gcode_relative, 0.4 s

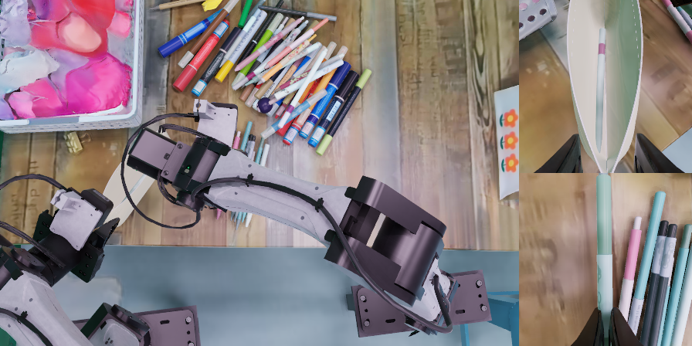R 251 65 49, 31 -8 -95, -20 -98 1, 7. L 184 242 86, 53 -48 -70, -66 -75 1, 34. Camera 38 24 1044, 19 -2 -98, -12 -99 0

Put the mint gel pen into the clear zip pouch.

T1 G91 G1 X-0.8 Y18.4 Z74.3 A13.1 B20.1 C-6.2 S0.0
T2 G91 G1 X0.0 Y0.0 Z0.0 A0.0 B0.0 C0.0 S23.3
